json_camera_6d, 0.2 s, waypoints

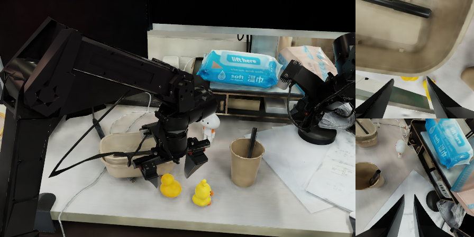R 264 -11 854, -40 33 85, 54 -67 52, 16. L -13 131 821, -4 78 62, 91 -22 34, 68. Camera 610, 0 -83 -55
{"right": {"position": [0.264, -0.011, 0.854], "rotation": [-0.739, -0.668, -0.089, 0.538, -0.665, 0.518], "gripper": 0.016}, "left": {"position": [-0.013, 0.131, 0.821], "rotation": [-0.402, -0.581, 0.707, 0.915, -0.225, 0.335], "gripper": 0.068}}

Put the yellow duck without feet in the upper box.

{"right": {"position": [0.264, -0.011, 0.854], "rotation": [-0.738, -0.668, -0.089, 0.539, -0.665, 0.517], "gripper": 0.014}, "left": {"position": [-0.012, 0.149, 0.835], "rotation": [-0.397, -0.582, 0.709, 0.917, -0.222, 0.332], "gripper": 0.069}}
